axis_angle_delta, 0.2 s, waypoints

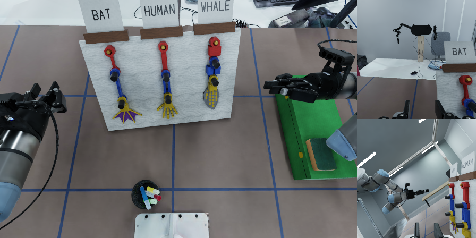R 459 -278 330, -7 99 8, 82 10 -56, 27. L 462 326 331, 92 10 -37, 11 -99 0, 44. Camera 199 -14 797, 34 -2 -94, -1 -100 2

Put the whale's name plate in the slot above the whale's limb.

right position: -0.3 0.1 -0.1; rotation: -0.95 0.25 -0.17 0.4; gripper: 2.6
left position: 0.0 0.1 0.1; rotation: -0.26 -0.55 -0.80 0.1; gripper: 4.4
